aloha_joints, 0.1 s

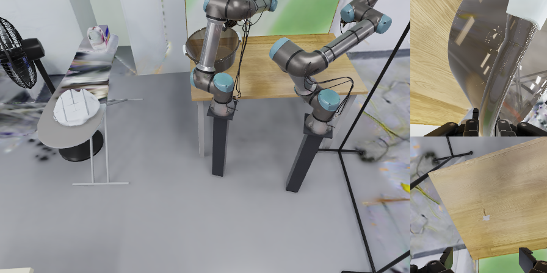R joints 45 -127 110 -96 -70 -42, 377 -346 1148, 51 -1 -86, -2 100 -3, 87. L joints 74 -67 85 -79 -56 -84, 580 414 910, -23 66 -72, -78 32 54, 19. Camera -1302 52 2027, 62 17 -77, 25 -97 0
[1.283, -1.165, 1.478, -1.373, -0.969, -1.460, 0.22, 0.784, -2.221, 1.919, -1.672, -1.215, -0.733, 1.00]

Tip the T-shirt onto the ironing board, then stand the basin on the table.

[1.092, -1.046, 1.387, -1.190, -0.985, -1.652, 0.00, 0.784, -2.221, 1.919, -1.672, -1.215, -0.733, 1.00]
